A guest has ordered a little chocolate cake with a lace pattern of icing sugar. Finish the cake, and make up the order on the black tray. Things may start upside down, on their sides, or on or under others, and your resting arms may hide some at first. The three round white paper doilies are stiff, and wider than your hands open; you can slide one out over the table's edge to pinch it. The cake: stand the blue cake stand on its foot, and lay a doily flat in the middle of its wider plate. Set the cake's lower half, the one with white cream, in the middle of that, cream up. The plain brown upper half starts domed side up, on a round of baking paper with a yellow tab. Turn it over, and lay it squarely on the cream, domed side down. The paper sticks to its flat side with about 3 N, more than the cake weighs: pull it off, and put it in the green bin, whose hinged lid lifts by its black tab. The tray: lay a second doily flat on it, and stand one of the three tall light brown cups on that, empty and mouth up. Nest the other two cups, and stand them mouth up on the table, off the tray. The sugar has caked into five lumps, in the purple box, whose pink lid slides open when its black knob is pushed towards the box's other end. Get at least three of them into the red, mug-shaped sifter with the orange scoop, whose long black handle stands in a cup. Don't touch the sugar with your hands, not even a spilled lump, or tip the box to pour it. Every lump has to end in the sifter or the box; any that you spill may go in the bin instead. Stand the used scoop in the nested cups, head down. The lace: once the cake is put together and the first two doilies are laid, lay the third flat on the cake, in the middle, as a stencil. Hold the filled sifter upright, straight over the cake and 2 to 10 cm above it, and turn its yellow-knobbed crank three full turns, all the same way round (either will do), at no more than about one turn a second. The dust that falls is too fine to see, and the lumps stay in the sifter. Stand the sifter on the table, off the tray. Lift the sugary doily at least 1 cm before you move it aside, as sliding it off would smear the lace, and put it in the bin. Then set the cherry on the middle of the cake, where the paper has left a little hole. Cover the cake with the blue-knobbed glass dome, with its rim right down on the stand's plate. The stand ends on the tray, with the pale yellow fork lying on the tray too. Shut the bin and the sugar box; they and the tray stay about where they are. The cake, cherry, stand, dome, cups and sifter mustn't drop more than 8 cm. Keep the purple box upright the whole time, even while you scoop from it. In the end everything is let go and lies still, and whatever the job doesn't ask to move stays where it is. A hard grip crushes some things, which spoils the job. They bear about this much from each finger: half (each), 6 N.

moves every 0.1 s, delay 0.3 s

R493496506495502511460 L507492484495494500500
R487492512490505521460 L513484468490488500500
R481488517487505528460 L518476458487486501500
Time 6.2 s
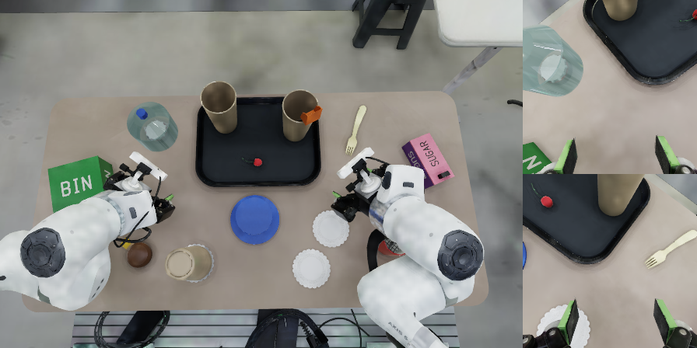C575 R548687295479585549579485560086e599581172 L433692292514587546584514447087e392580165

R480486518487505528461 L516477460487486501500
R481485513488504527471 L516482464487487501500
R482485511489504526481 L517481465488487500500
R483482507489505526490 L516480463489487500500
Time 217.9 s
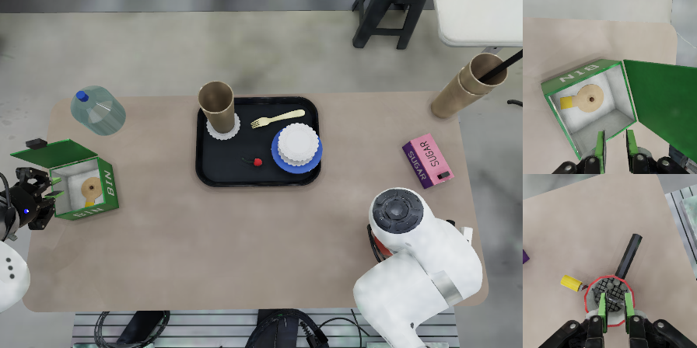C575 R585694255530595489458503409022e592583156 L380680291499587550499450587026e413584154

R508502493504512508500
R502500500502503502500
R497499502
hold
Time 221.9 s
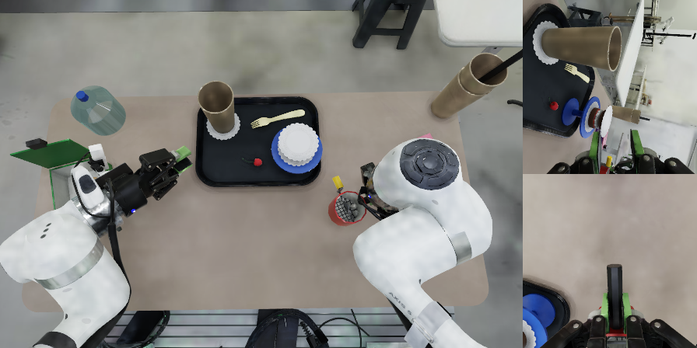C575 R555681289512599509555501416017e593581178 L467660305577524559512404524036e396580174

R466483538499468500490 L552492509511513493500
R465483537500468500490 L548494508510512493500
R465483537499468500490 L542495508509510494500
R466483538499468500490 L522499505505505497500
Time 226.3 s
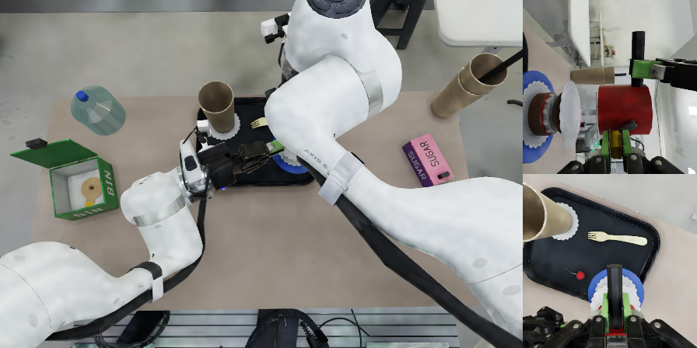C575 R513661333494599512592501540017e577600221 L508668313591500541500400500016e407590207

L497477506
L500476499
L504480490
L506484484
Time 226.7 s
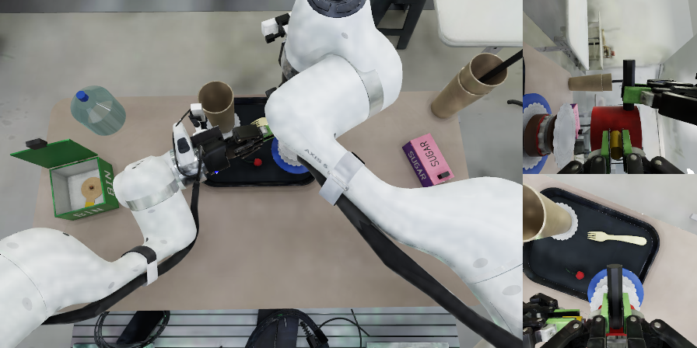C575 R514661333494599512592501540017e577600221 L506661319592499540500400500016e407590208

L508493479
L509498478
L508509482
L507515485
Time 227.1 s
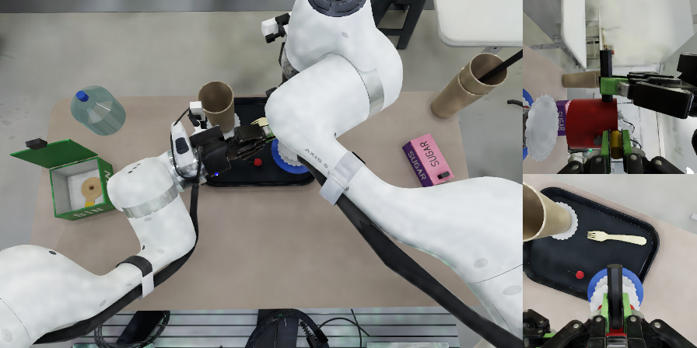C575 R514661333494599512592501540017e577600221 L508655313592501540501400500016e406587202

L504521493
R500499502 L501524499
R500499502 L497520509
L494517515
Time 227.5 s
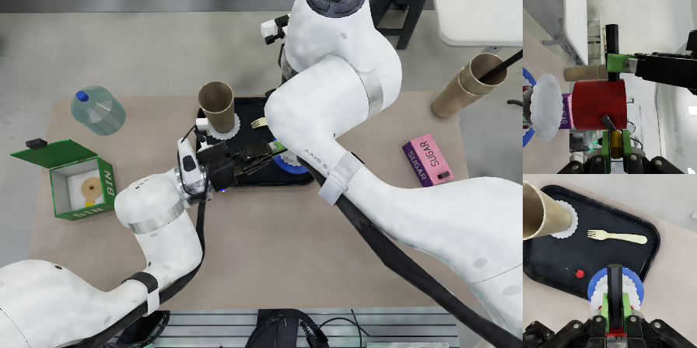C575 R514661333494599511591501541017e577600221 L510661308591501541501400500016e406587202

L491508521
L490501523
L492488520
L494481516
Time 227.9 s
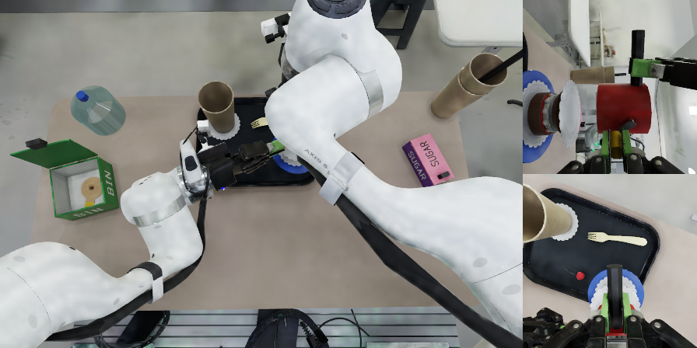C575 R513661333493599512592501540017e577600221 L508668313591500541500400500016e407589207

L498477506
L500476499
L504480489
L506483484
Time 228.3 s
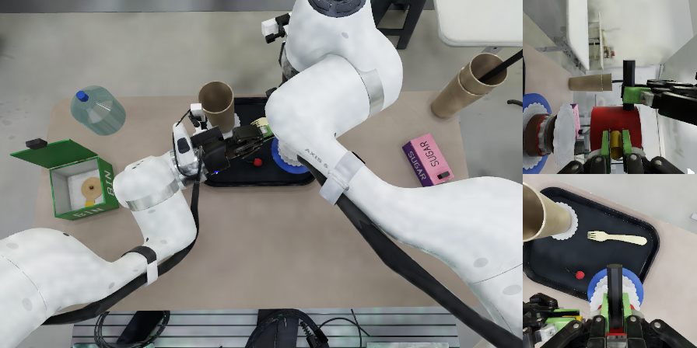C575 R514661333494599512592501540017e577600221 L506661319592500540500400500016e407590207

R499501499 L508493480
L509499478
L508509481
L507515484
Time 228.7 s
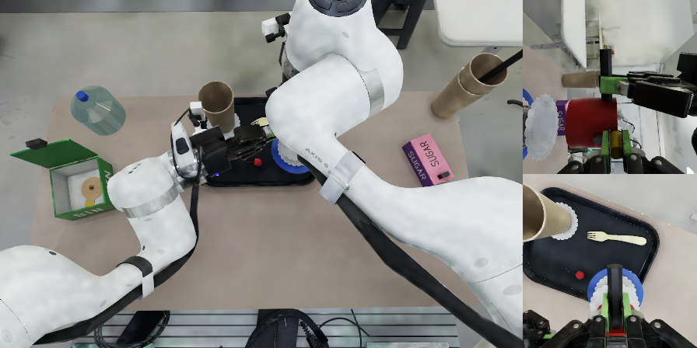C575 R514661333494599512591501540017e577600221 L508655312592501540501400500016e406587202

L503520493
L501523499
L497521509
L494517515
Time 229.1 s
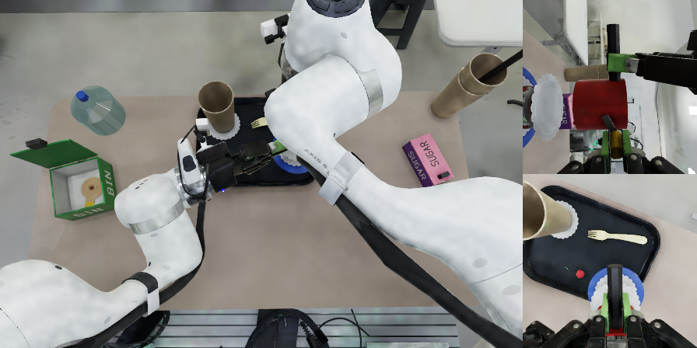C575 R513661333494599511591501541017e577600221 L510661308591501541501400500016e406587202

L492508520
L491500523
R501500498 L492489520
R501502498 L494482517
